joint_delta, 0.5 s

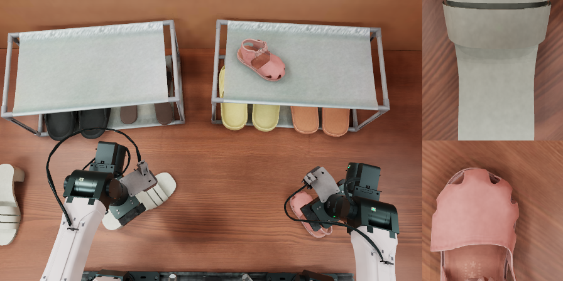R joints -13 71 55 -65 -7 -46, 223 -282 137, 18 8 -98, 55 -84 3, 92. L joints -6 81 64 -74 0 48, 231 231 141, 0 0 -100, -80 -61 0, 87. Camera 152 6 969, 28 0 -96, 1 -100 0

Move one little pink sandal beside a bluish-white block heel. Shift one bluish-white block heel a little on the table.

R512547356670500525501 L514501365634500511501
